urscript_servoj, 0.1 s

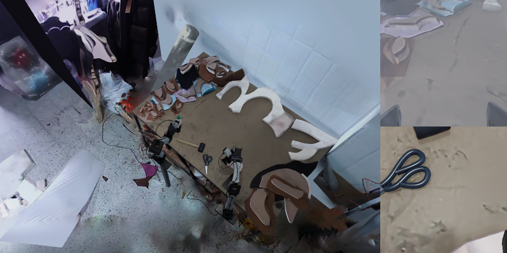R joints 29 117 113 -62 -34 -51, 369 -85 196, 2 65 -76, 100 -4 -1, 97. L joints 15 77 23 35 0 0, 372 496 135, 92 24 -31, 25 -97 1, 67. Camera -509 -392 2525, 35 29 -89, 64 -77 0
servoj([0.5097, 2.0462, 1.9805, -1.0849, -0.5962, -0.8877]) # right
rq_move(2) # right
servoj([0.2557, 1.3430, 0.4069, 0.6188, 0.0045, -0.0049]) # left
rq_move(82) # left

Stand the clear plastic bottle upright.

rq_move(0) # right
servoj([0.2516, 1.3213, 0.4044, 0.7384, 0.0001, -0.0038]) # left
rq_move(109) # left
